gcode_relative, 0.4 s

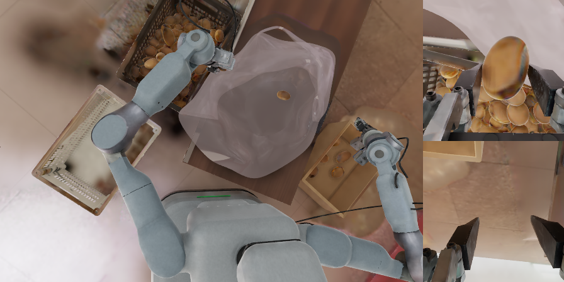R 368 -614 418, 41 -40 -82, 59 80 -10, 56. L 605 -6 397, 9 -39 -91, -94 27 -21, 44. Camera 308 200 1468, -1 -15 -99, -2 -99 15

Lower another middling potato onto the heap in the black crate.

T1 G91 G1 X0.0 Y0.0 Z0.0 A0.0 B0.0 C0.0 S56.6
T2 G91 G1 X63.0 Y88.0 Z-35.3 A0.7 B-0.6 C13.3 S0.0
